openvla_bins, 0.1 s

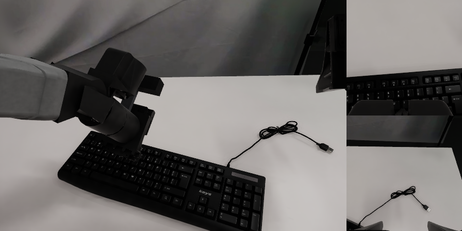R 286 -47 388, 2 -1 100, 100 -4 -2, 74. L -80 93 499, 25 33 91, 91 24 -33, 0. Camera 459, -2 -74 -67

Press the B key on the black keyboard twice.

128 128 128 128 128 128 255 121 131 128 124 123 128 0
